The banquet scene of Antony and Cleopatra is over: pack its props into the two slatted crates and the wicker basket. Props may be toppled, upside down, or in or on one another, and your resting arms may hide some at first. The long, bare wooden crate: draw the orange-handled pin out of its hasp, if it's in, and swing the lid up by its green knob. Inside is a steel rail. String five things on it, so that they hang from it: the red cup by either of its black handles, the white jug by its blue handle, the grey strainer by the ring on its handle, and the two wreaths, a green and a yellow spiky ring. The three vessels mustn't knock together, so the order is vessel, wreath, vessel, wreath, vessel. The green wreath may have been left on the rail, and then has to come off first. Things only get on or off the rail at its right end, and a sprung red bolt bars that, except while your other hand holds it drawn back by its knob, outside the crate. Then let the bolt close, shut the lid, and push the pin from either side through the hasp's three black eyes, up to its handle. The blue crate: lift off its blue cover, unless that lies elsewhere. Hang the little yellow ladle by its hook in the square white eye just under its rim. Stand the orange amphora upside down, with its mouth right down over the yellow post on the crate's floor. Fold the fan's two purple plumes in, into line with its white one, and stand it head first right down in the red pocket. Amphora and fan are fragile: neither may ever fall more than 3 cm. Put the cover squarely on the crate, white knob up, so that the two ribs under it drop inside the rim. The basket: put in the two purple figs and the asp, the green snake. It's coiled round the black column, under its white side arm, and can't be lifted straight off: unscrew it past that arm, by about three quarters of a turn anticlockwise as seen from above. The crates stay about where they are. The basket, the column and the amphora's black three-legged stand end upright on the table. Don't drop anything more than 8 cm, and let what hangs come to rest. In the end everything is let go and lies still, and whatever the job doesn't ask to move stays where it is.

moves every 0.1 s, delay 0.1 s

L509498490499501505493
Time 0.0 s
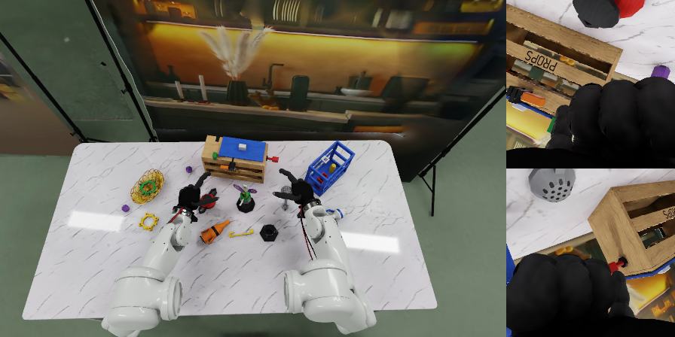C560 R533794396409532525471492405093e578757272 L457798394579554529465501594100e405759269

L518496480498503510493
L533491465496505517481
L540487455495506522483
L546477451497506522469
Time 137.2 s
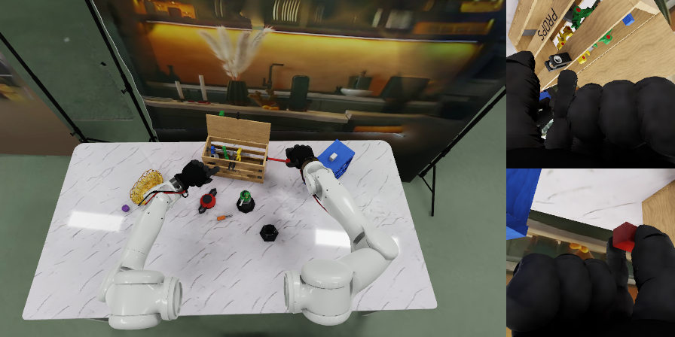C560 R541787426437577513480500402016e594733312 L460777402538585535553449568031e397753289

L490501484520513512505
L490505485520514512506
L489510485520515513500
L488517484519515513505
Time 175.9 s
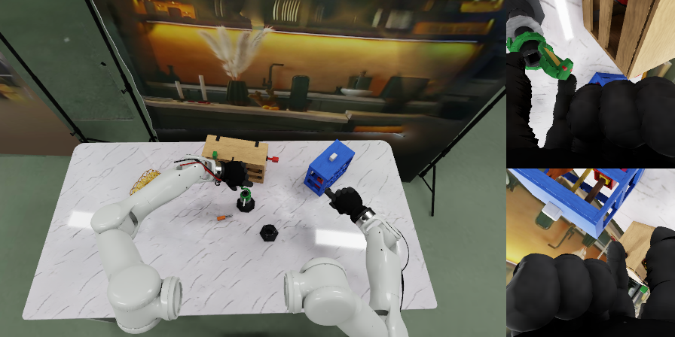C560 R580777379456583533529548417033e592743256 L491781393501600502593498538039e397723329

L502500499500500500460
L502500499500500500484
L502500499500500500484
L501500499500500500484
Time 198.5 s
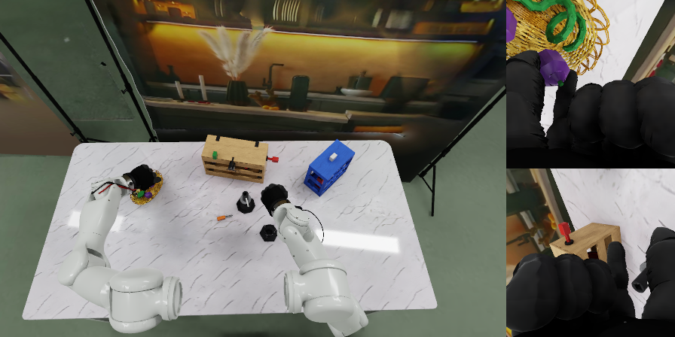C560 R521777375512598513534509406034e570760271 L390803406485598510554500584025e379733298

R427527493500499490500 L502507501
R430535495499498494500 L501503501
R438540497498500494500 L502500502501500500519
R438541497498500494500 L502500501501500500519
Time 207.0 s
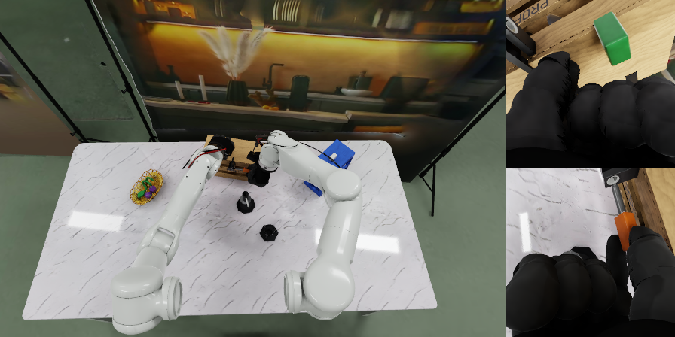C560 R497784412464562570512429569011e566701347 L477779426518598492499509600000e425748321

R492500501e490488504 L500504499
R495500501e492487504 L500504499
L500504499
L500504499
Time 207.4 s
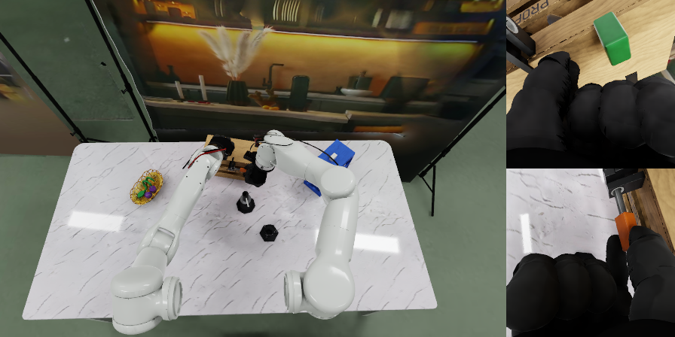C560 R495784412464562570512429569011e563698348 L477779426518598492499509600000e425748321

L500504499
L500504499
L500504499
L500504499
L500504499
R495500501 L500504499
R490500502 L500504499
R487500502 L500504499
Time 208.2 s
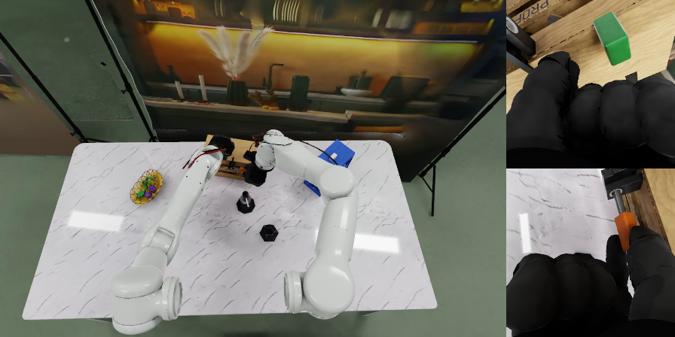C560 R494784413464562570512429569011e562698348 L477779426518598492499509600000e425748321

R487500502e486494504 L500504499
R486500502e485492504 L500504499
R489500503 L500504499
R494500502 L500504499
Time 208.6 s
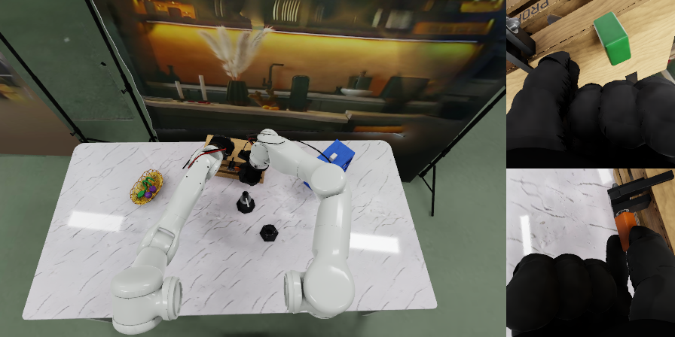C560 R489784414465562570512429569011e557697349 L477779426518598492499509600000e425748321

R496500500 L500504499
R496499500 L500504499
R496499499 L500504499
R497499499 L500504498
R497499499 L500504498
R497499499 L500504499
R496499499 L500504499
R497499499500500501517 L500491498
R497499499500500501517 L500479498
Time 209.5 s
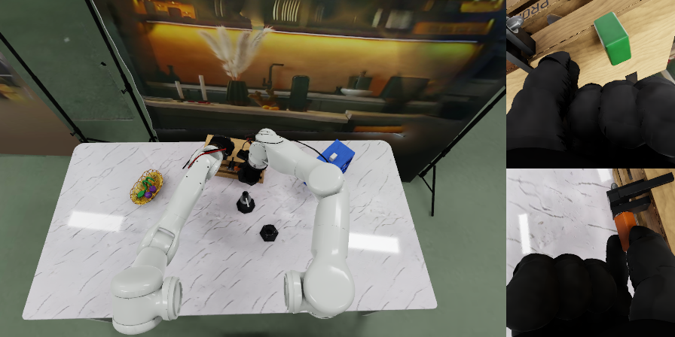C560 R489784414465562570512429569011e557696350 L477779425518598490499510599000e424748321

R501489491500500501510 L492463490500501500533
R507480484 L484453481501500500533
R510473481501500500536 L480463479502500500540
R511472480500499500536e524471492 L482476479502500499530
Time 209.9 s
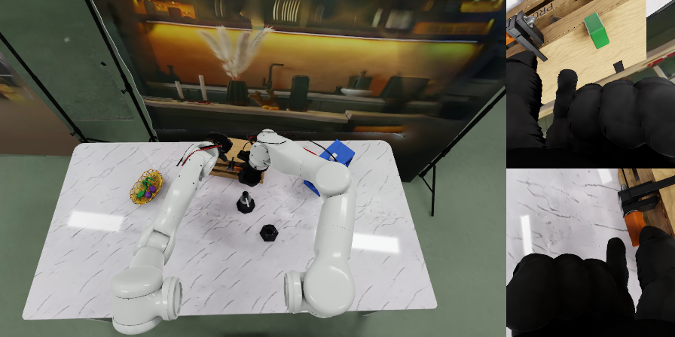C560 R490778409465561571513429569041e561692348 L473764418518598490499510600039e421748320

R506483487500499500515e512480495 L488490487501500500518
R505494497 L495496496500500500506
R503501499
R503501500
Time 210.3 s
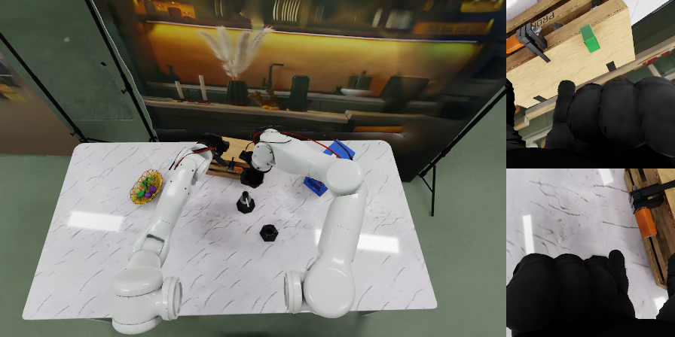C560 R491774406464561570513429569057e566687347 L470762415518598490500510600057e418749318

R502501500
R502501500
R502501500
hold
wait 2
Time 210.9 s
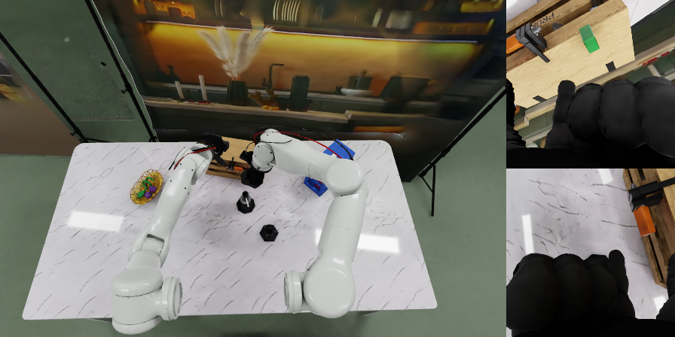C560 R492774406464561570513429569057e566687347 L470761415518598490500510600057e418749318

hold
hold
hold
hold
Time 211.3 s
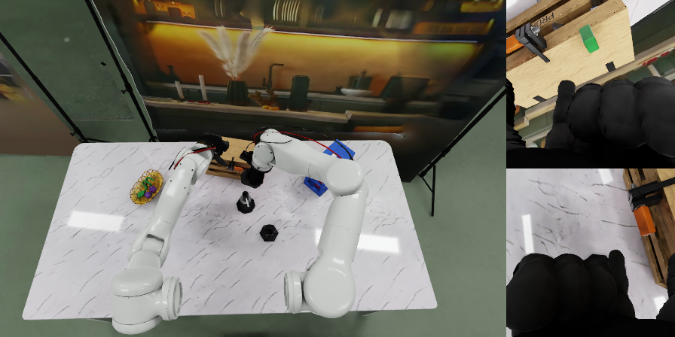C560 R492774406464561570513429569057e566687347 L470761415518598490500510600057e418749318

hold
hold
hold
hold
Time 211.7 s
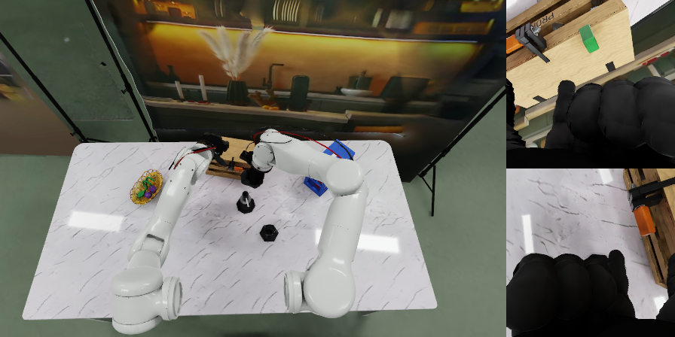C560 R492774406464561570513429569057e566687347 L470761415518598490500510600057e418749318

hold
hold
hold
hold
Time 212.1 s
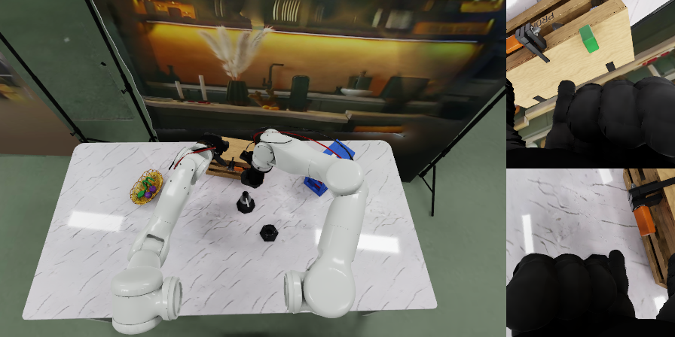C560 R492774406464561570513429569057e566687347 L470761415518598490500510600057e418749318

done
